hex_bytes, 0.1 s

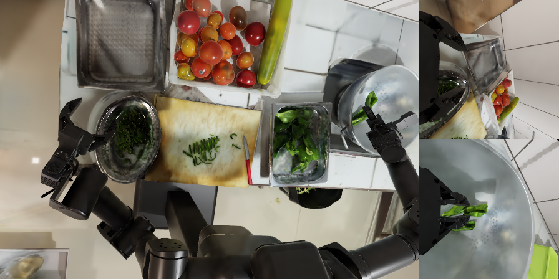R 1005 1045 -18, 37 81 45, 67 10 -73, 29. L -105 922 1, 42 59 69, 86 -2 -51, 103. Camera 1195, 25 96 -12, 97 -25 0

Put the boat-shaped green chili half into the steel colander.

7F280985E800800800C3F800800800800800800000
